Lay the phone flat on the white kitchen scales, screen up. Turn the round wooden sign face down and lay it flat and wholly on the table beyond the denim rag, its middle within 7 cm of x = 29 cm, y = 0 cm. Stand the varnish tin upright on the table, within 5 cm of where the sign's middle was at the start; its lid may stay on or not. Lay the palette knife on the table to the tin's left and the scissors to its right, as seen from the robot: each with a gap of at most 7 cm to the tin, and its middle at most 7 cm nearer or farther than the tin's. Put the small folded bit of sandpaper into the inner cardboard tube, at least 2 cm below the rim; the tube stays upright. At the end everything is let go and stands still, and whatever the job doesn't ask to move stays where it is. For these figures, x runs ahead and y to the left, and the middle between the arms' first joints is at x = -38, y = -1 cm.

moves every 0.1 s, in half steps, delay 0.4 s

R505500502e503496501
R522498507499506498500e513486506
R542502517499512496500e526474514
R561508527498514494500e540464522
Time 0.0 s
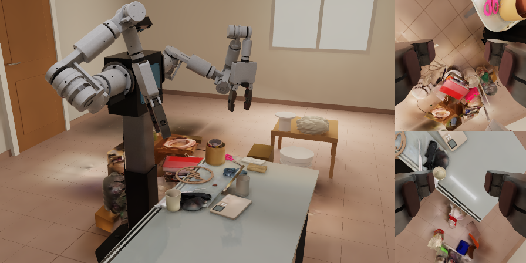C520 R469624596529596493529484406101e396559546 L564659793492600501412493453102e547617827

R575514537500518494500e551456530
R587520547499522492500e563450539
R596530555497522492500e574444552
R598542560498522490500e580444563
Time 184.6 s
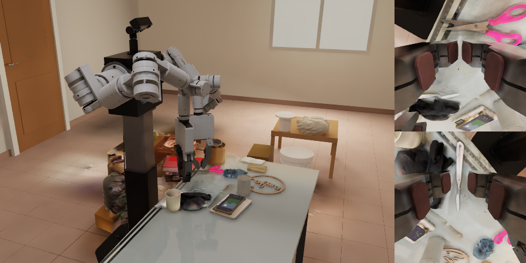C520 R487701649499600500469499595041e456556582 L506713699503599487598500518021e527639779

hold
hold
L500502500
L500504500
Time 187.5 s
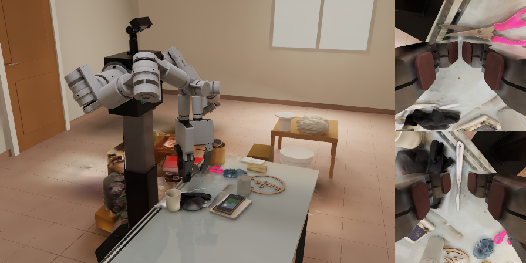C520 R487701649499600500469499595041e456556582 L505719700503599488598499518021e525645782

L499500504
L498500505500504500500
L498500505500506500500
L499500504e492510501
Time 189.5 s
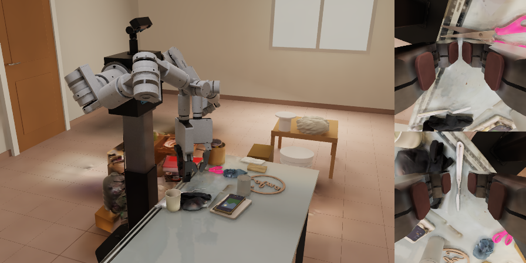C520 R487701649499600500469499595041e456556582 L503719705501599488600500501021e525647786

L499502503
L501500504500504500500e492510503
L499500504500506500500e492510503
L497502503500506500500
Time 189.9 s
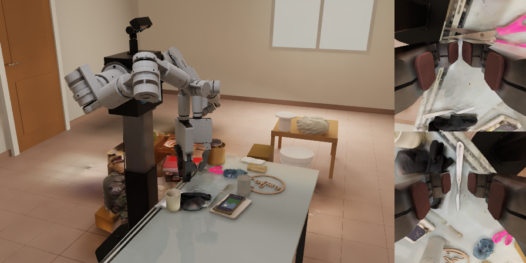C520 R487701649499600500469499595041e456556582 L502719706499599488600500497021e525648786

L499500504500506500500
L499500504500506500500
L499500504500506500500
L499500504500506500500
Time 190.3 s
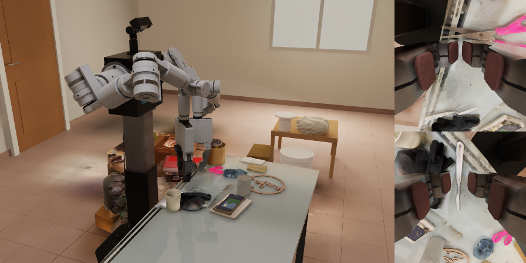C520 R487701649499600500469499595041e456556582 L503719706500599488600500493021e525648787

L501502504500506500500
L501502504
L499500504500504500500e492510503
L499500504500506500500e492512501
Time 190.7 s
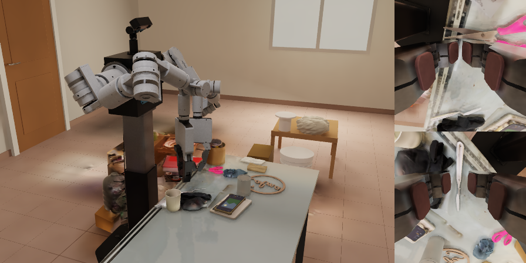C520 R487701649499600500469499595041e456556582 L502719708498599488599500488021e525648788

L499500503500506500500
L499500504500506500500
L499502504500506500500
L499500503
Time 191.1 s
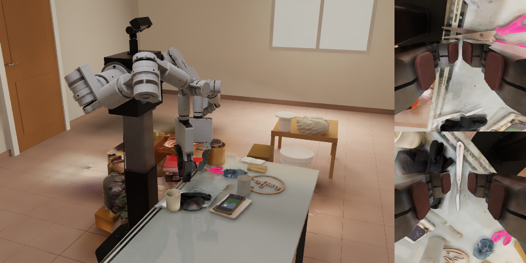C520 R487701649499600500469499595041e456556582 L502719709498599488599500484021e525649789

L499500504500504500500
L499500504500506500500
L501502504500506500500
L501502504500506500500e493510505
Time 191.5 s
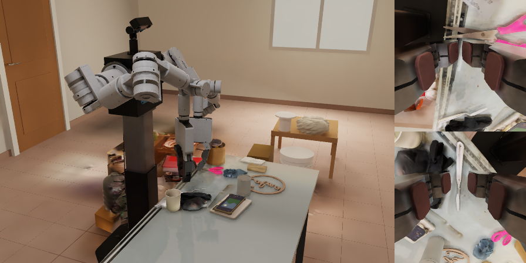C520 R487701649499600500469499595041e456556582 L502719709498599488598500480021e525649789

L500500506500506500500e492512503
L499500503498506501500
L499500503
L499500504500504500500
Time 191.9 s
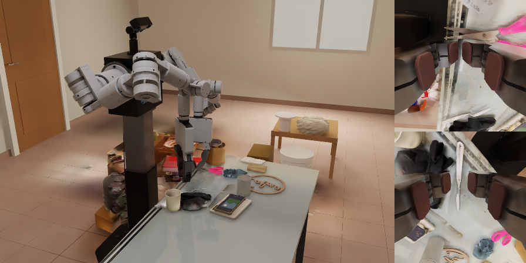C520 R487701649499600500469499595041e456556582 L502719710497599488597500475021e525649790

L501502504500506500500
L502502506500506500500
L500500506500506500500
L501500504500506500500
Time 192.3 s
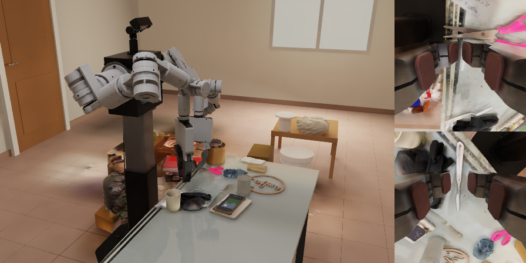C520 R487701649499600500469499595041e456556582 L502719711497599488596500471021e525650791

L501500504500506500500e493508498
L501500504500504500500e491510499
L499500503500504500500
L499502504500506500500
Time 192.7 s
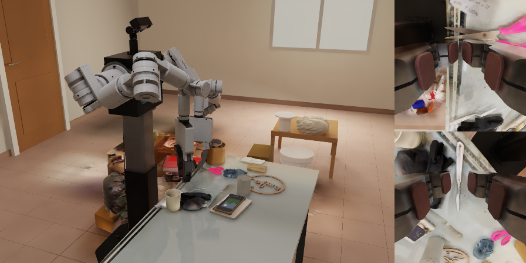C520 R487701649499600500469499595041e456556582 L501719712495599488594500467021e525651792

L499502504500506500500
L501500504
hold
hold
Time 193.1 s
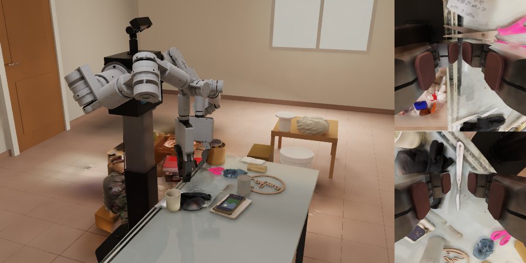C520 R487701649499600500469499595041e456556582 L502719713496599488593500463021e525651793

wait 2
L502492499e503496497
L504476499e507488489
L503472497e506486487
L501484497e504492492
L501496497
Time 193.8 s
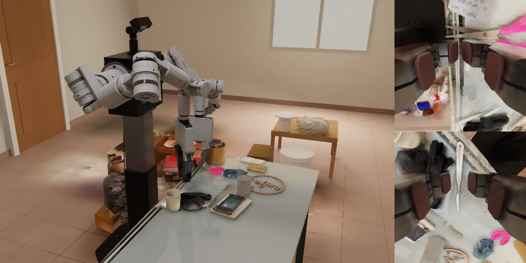C520 R487701649499600500469499595041e456556582 L501719714495599489592500461021e525651793

hold
hold
hold
L511498502506498498540
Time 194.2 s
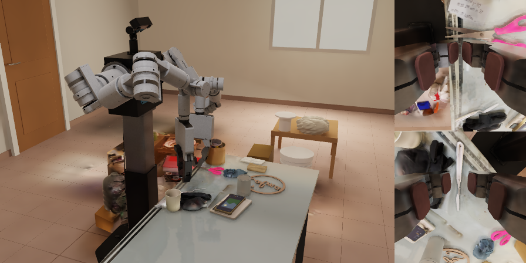C520 R487701649499600500469499595041e456556582 L502716714495599489592500461021e526649791

L523496505511494496540
L527494503513492495540
L522496501509494497540
L520496501509494497521
L525496504511494496500
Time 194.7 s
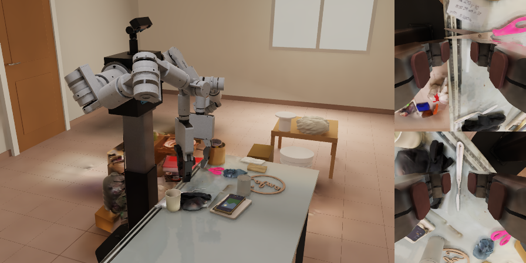C520 R487701649499600500469499595041e456556582 L504715714496600492593501462056e526648790

L527494503511494496500
L525494506513492495500
L520496503509494497500
L517496505508496497500
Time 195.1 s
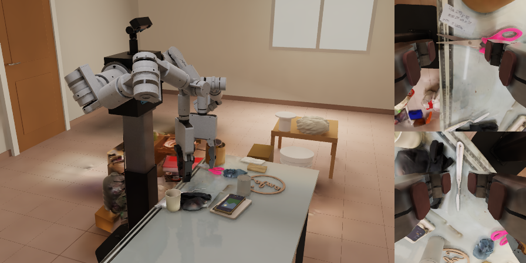C520 R487701649499600500469499595041e456556582 L509715715499600500594501467102e527643783

L518496508508494499500
L517496507508494499500
L515498507508496497500
L513498506506498498500
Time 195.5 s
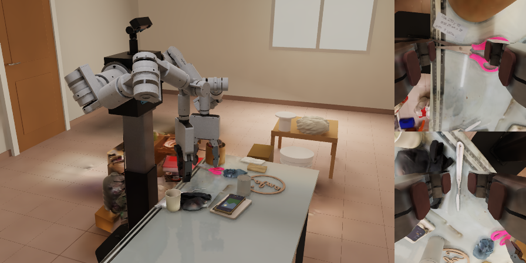C520 R487701649499600500469499595041e456556582 L514714716502600508596501472102e527638778

L512498504506498498500
L510498505506498498500
L508498505504498499500
L508498504502498499500
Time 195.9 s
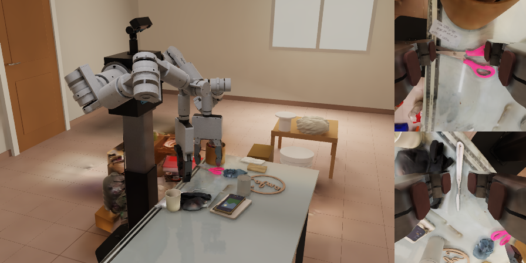C520 R487701649499600500469499595041e456556582 L517713718502599514597501475101e527635775

L508500504504498499500
L506500506
L506498504502498499500e507488502
L506498504e506488500
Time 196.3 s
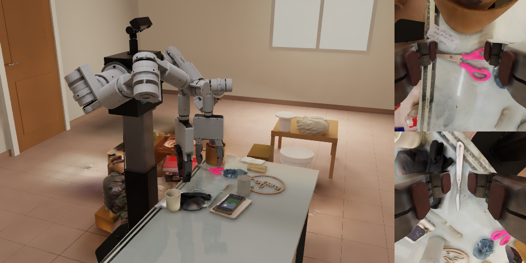C520 R487701649499600500469499595041e456556582 L520713719503598518597501477101e527633774

L508500505502498499500
L505500502
L503500503502500499500
L503500503
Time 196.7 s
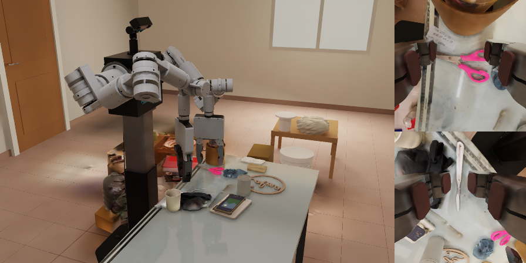C520 R487701649499600500469499595041e456556582 L520712719504598519598501478101e527632773

L503500503502498499500
L503500503
L505498502
L505498502502500499500
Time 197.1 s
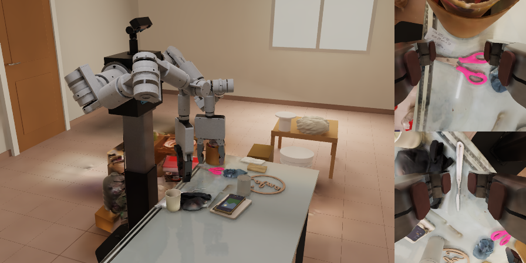C520 R487701649499600500469499595041e456556582 L521712720504598520598501479101e528631773

L503500503
L503500503502498499500
L503500503
L503500501
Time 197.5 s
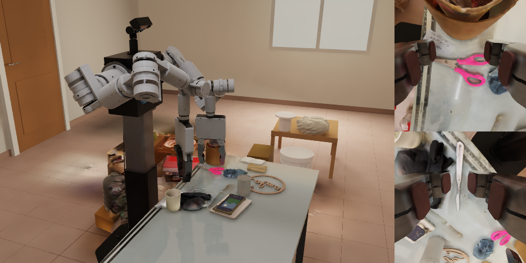C520 R487701649499600500469499595041e456556582 L523712721504598522598500480101e528631773

hold
hold
hold
hold
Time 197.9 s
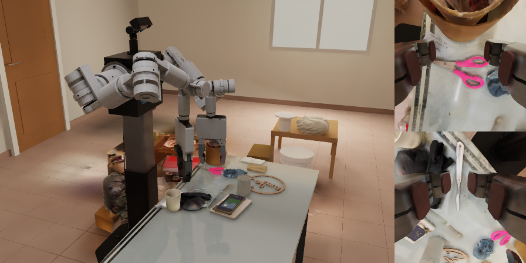C520 R487701649499600500469499595041e456556582 L523712722504597523598500480101e528630773

L501508504e498502501
L503522509e498512507
L504524511e499512509
L500512506e499504503
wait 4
L500502500
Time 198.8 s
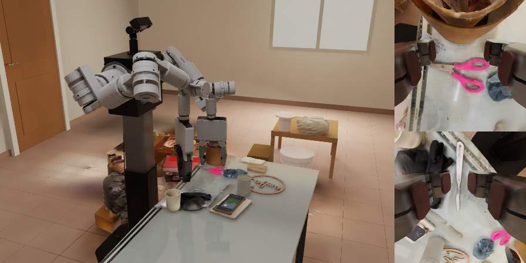C520 R487701649499600500469499595041e456556582 L524715723505597523598500481101e528632774

L500504500
L500504500
L500504500
L500504500
L500504500
hold
L500504500
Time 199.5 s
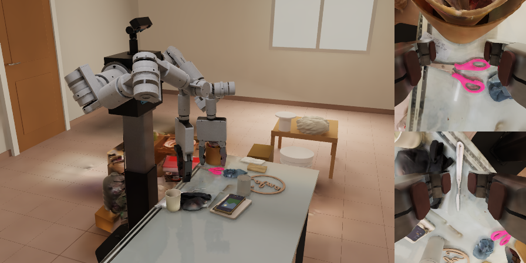C520 R487701649499600500469499595041e456556582 L524716723504597523598500481101e528632774

hold
hold
L500502500
L500504500
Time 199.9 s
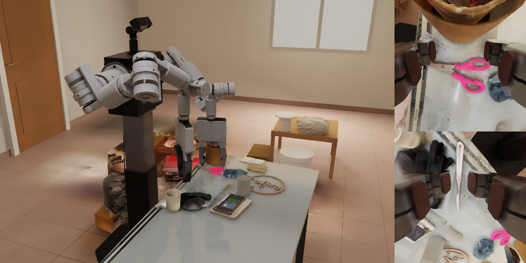C520 R487701649499600500469499595041e456556582 L524716723504597522598500481101e528632774

hold
L500502500
L500502500
L500502500
L500504500
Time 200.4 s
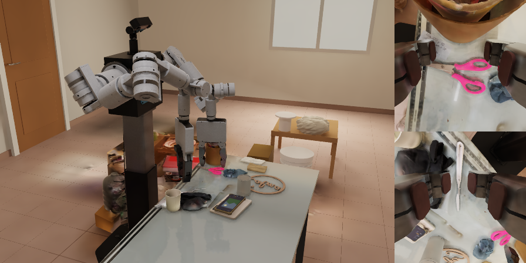C520 R487701649499600500469499595041e456556582 L524717723504597522598500481101e528633774

L500504500
L500500500
hold
L500500500
L500498500
L500496500
hold
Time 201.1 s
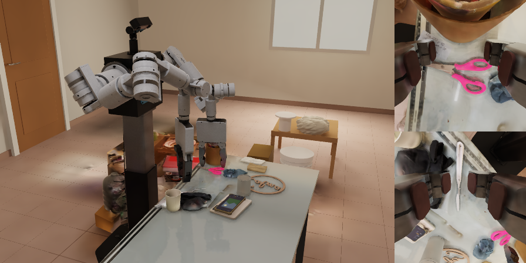C520 R487701649499600500469499595041e456556582 L524717723504597522598500480101e528633774

L497498499
L495500498
L495500498500502500500
L496500499
L496500499
L495500498500502500500
L495500498
L496500499
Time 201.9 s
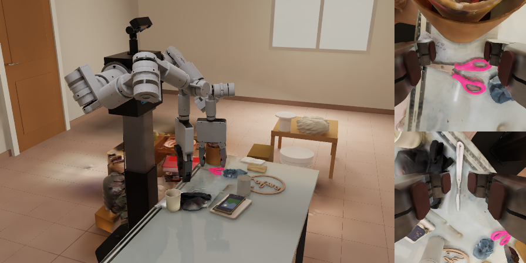C520 R487701649499600500469499595041e456556582 L524717723505597523598500480101e528633774

L496500499500502500500
L495500498
L495500498
L497500497498502501500
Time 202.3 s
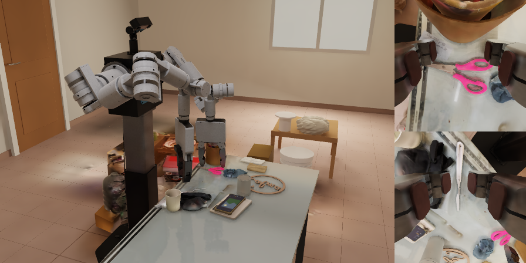C520 R487701649499600500469499595041e456556582 L523717723505597523598500479101e527633774

L499500496
L499500496500502500500
L496500495
L496500495498502501500
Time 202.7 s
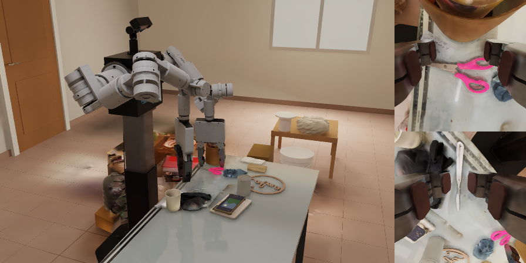C520 R487701649499600500469499595041e456556582 L522717722505597522598500478101e527633774

L499500496
L499500496500502500500
L498500494500504500500
L498500494
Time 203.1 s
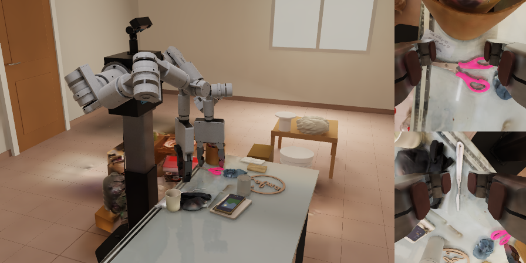C520 R487701649499600500469499595041e456556582 L521717722505597522597500477101e527633773

L497500497
L497500497498502501500
L498500494
L499500496
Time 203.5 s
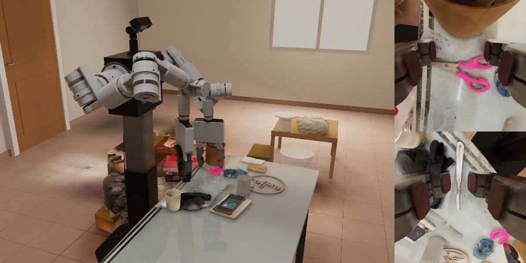C520 R487701649499600500469499595041e456556582 L521717721505598521597500475101e527633773

L499498496498502501500
L498500494
L498500494
L496500495500502500500
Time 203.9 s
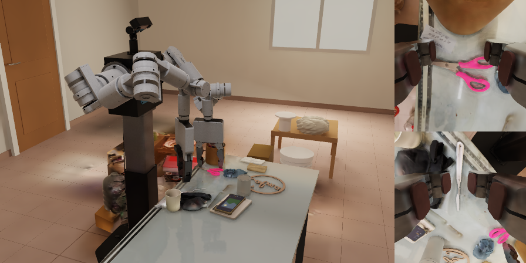C520 R487701649499600500469499595041e456556582 L521717720506598520596500474101e527633773

L499500496497504499500
L499500496
L499500496
L496500495
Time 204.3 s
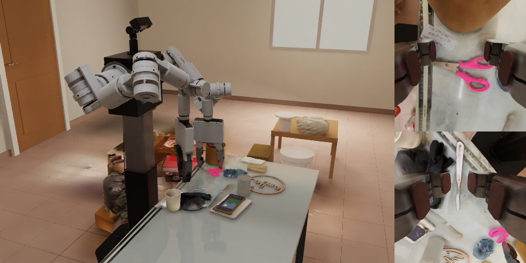C520 R487701649499600500469499595041e456556582 L520717719505598520596500472101e527633773

hold
L499500498498502501500
L499500496
L501500496
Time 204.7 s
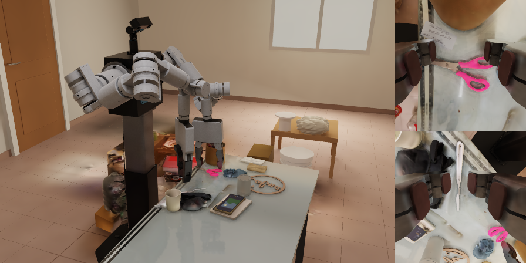C520 R487701649499600500469499595041e456556582 L520717718506598518596500471101e526633773

L498500494
L498500494
L499500496498500501500
L499500496
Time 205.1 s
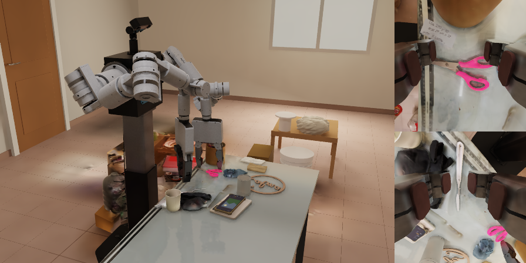C520 R487701649499600500469499595041e456556582 L519717717506598517595499470101e526633773

L499500496
L496500495
L498500494498498501500
L498500494
